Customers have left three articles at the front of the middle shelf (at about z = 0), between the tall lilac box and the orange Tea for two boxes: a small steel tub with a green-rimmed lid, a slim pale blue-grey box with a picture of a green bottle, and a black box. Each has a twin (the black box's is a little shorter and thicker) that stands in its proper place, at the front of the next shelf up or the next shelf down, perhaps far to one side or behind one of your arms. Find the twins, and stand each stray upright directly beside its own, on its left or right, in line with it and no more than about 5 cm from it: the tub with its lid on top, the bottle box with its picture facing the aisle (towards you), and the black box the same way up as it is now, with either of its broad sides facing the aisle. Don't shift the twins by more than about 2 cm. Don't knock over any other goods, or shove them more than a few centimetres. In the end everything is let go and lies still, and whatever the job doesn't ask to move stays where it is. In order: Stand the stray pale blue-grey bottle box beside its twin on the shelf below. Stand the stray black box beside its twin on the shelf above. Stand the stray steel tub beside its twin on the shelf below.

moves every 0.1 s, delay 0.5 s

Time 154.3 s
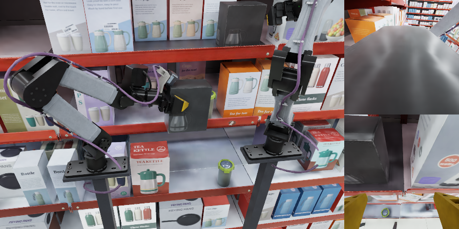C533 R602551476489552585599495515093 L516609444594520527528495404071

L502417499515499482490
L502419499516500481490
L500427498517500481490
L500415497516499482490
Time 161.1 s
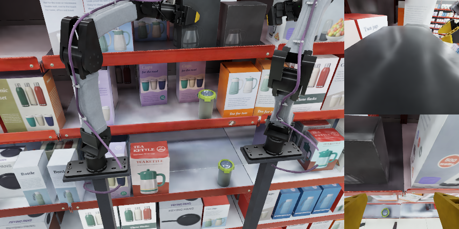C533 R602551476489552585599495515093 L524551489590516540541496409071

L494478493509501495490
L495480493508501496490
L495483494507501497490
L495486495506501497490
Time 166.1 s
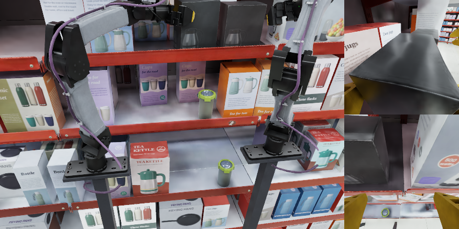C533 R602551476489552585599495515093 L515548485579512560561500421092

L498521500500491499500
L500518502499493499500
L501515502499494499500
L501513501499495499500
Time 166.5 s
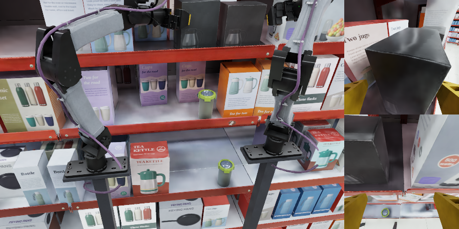C533 R602551476489552585599495515093 L510551482572512569569500428092

L502514500499496499500
L502514500499496499500
L502515500499496500500
L502513500499497500500
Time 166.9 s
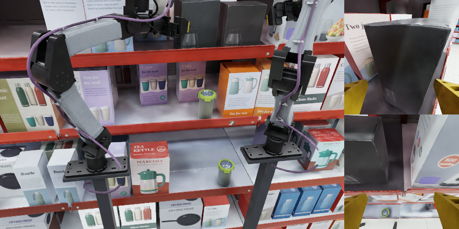C533 R602551476489552585599495515093 L509556481568511572572500431092

L502511501499497500500
L502509502
L502508502
L503508501
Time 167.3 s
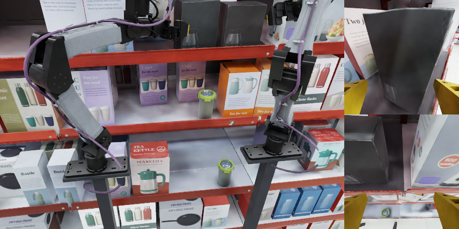C533 R602551476489552585599495515093 L509558480567511573574500432092

L503509501
L502508501
L501506502
L501506502
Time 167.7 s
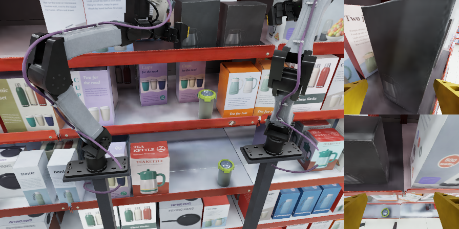C533 R602551476489552585599495515093 L509559480567510574574500433092

L502506502
L502506502
L502506502
L502506501
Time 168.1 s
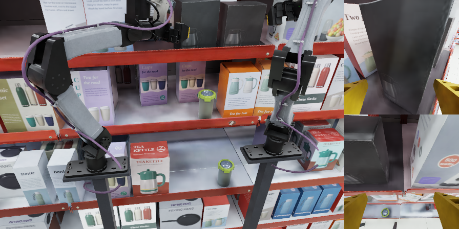C533 R602551476489552585599495515093 L510560480566510574574501433092

L502506501
L502506501
L501506502
L501506502
L501506501
L501505501
L501504501
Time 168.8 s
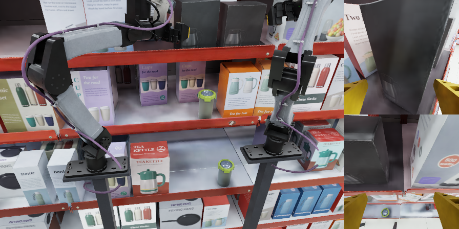C533 R602551476489552585599495515093 L510560480566510574575500434092

L502504501
L502503501
L501503501
L501504501
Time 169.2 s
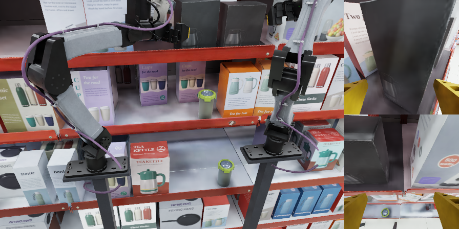C533 R602551476489552585599495515093 L510560480566511575575500434092

L501503501
L501503501
L500503504
L498503508499501500500
L495503512
L494503514
L492504517499499500500
L494505518
L495505517
L496505515
L496508506497497502500
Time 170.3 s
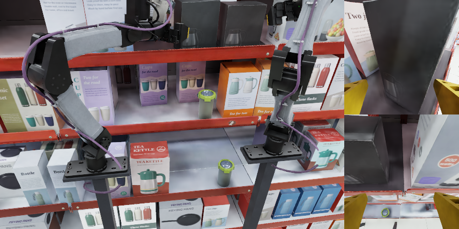C533 R602551476489552585599495515093 L508560481565510575575500434092

L495511499495495504500
L495510485495496504500
L495509472495496504500
L496506460495498504500
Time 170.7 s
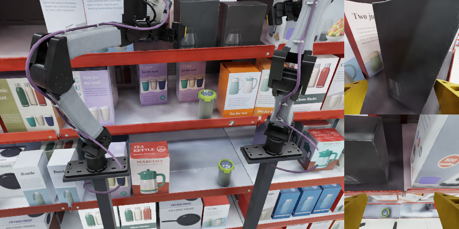C533 R602551476489552585599495515093 L507560483566510574575499433092

L498505457496500504500
L497509469495499504500
L497515476494499505500
L498519480493499506500
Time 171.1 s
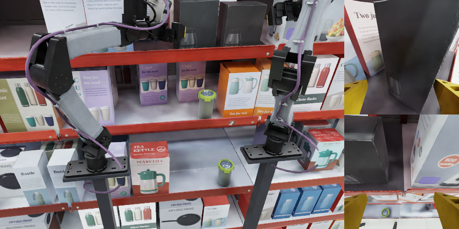C533 R602551476489552585599495515093 L506560481565511576576499435092

L499519479494499506500
L498515480495499505500
L496514485496499504500
L496513489496499504500
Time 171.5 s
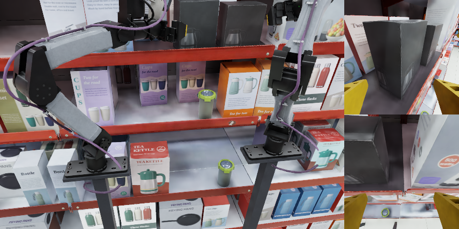C533 R602551476489552585599495515093 L507556469566508574575500434092

L498514490496500504500
L500513489496501504500
L500512488496501504500
L499511488496501504500
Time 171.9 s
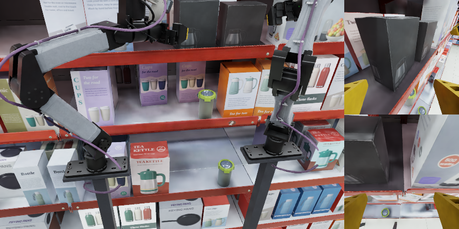C533 R602551476489552585599495515093 L507556463567510574574500433092

L499511489497500504500
L498511493497500504500
L498511495497500504500
L497512497497499504500
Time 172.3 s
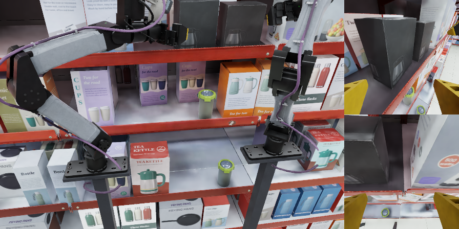C533 R602551476489552585599495515093 L508556461568510573573500432092

L498512497496499504500
L498512497497500504500
L498511496497500504500
L498511496497500504500
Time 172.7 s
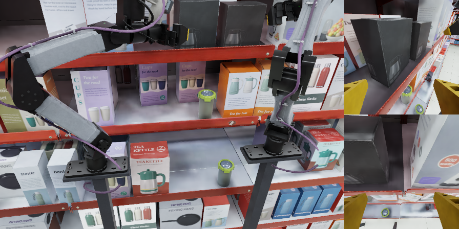C533 R602551476489552585599495515093 L508556459568510572573500431092

L498511496497500504500
L498511496497500504500
L498511496497500504500
L498511496497500504500
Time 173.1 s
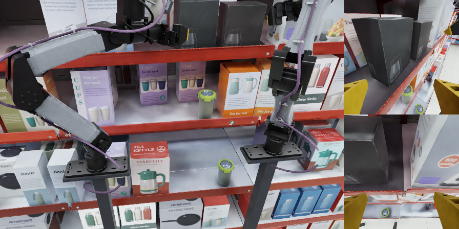C533 R602551476489552585599495515093 L508556459568511573573500432092

L499509497497500503500
L499507498
L500505499
L500503500
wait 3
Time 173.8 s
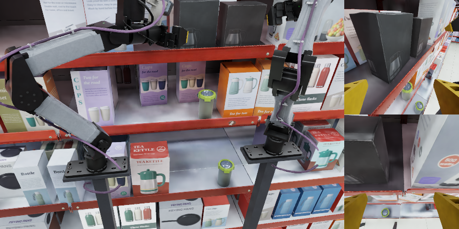C533 R602551476489552585599495515093 L507558458567514573573500432092

R501507499499503500500
R502513499498506500500
R497526497495506501500
R492532496495506501500
R494524496497506500500
R493523497499507500500
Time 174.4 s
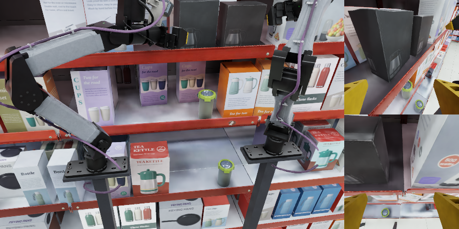C533 R602551476490552585599495515093 L507558458567515573573500432092

R493522499500507501500
R493522502499505501500
R494522503500506502500
R491521503502505502500
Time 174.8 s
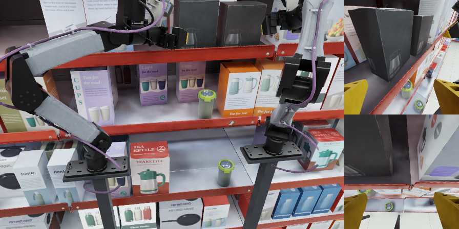C533 R596563473486560579598499519093 L507559458567515573573500432092

R490518503503504502500
R489518504504504502500
R488519506505505503500
R485521505505503503500
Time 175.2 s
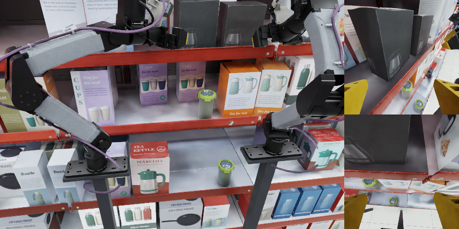C533 R590571471483563576598501521093 L507559458567515573573500432092

R485522505505503504500
R485521506505504504500
R482524505505502505500
R486516506505503505500
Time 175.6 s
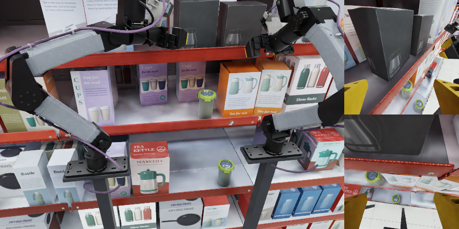C533 R582581469477565572596502529093 L507559458567515573573500432092

R487516506505504505500
R484517505505504505500
R479525502504502505500
R485518504504503505500
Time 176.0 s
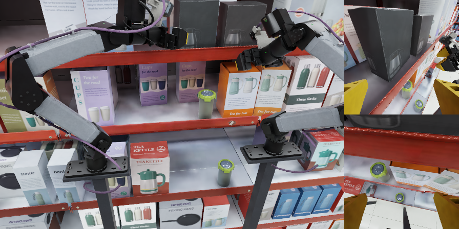C533 R575593467471566569593503536093 L507559458567515573573500432092

R486517504505505506500
R483517503505506506500
R477525500504504505500
R484518503504506505500
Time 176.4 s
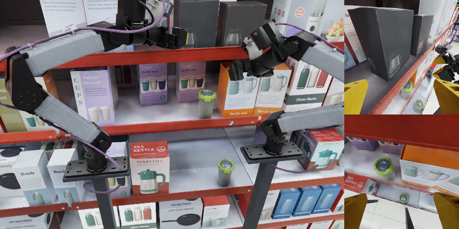C533 R568602466467566567591504541093 L507559458567515573573500432092

R484519504504508504500
R482520502504508504500
R477528498504506503500
R483522501504507503500
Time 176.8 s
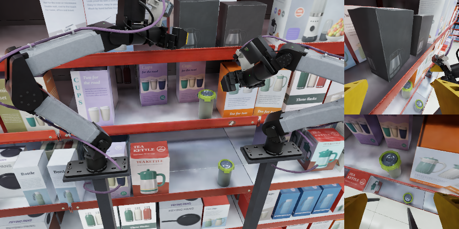C533 R561611463463566565589506544093 L507559458567515573573500432092

R483521501505507503500
R481520501505508503500
R478527498505506502500
R484522500504507502500
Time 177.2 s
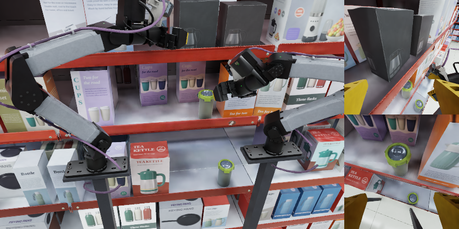C533 R555620461463567565589506544093 L507559458567515573573500432092

R487516510505508503500
R489510517505509503500
R490510520506509501500
R494510520505508500500
